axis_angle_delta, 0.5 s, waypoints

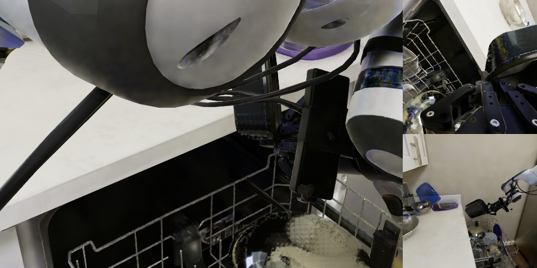R 576 186 78, 2 88 -47, 54 38 75, 5. Camera 52 -270 568, 54 61 -57, 75 -66 0

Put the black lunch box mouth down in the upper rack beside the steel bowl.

position: -3.6 -0.3 -4.5; rotation: 0.16 0.84 -0.51 28.0; gripper: 0.0
